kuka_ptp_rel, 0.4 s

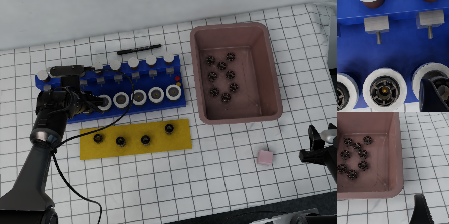R joints -10 32 -32 3 39 -4, 209 -330 234, 82 -12 -56, -13 -99 1, 37. L joints -13 109 -80 1 43 -5, 442 205 97, 36 -6 -93, -17 -98 0, 24. Camera 99 40 953, 29 -6 -95, -21 -98 0

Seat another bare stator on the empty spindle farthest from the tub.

R: GRIP(37.6)
L: PTP_REL {A1 0.08, A2 1.26, A3 -0.49, A4 -0.12, A5 0.22, A6 0.31}
L: GRIP(13.7)
